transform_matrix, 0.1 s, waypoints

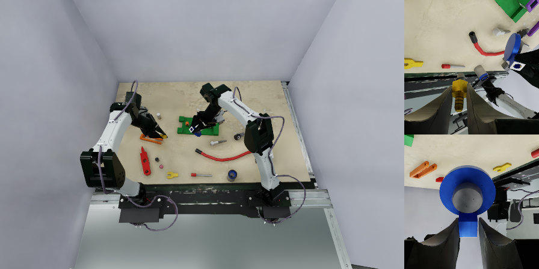R 309 48 157, -28 50 -82, -87 -49 -1, 22. L 269 195 180, 16 -47 -87, 52 -71 48, 18. Camera -163 8 966, 48 0 -88, -1 -100 -1
right matrix: 0.412 -0.869 -0.275 0.309 -0.713 -0.495 0.497 0.048 -0.568 -0.008 -0.823 0.157; gripper: 0.022
left matrix: 0.842 0.516 0.158 0.269 0.524 -0.710 -0.471 0.195 -0.131 0.479 -0.868 0.180; gripper: 0.018

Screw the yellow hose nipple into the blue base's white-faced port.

right matrix: 0.413 -0.867 -0.277 0.309 -0.710 -0.498 0.498 0.048 -0.570 -0.009 -0.821 0.159; gripper: 0.009
left matrix: 0.567 0.771 0.292 0.268 0.760 -0.352 -0.546 0.145 -0.318 0.531 -0.785 0.210; gripper: 0.005
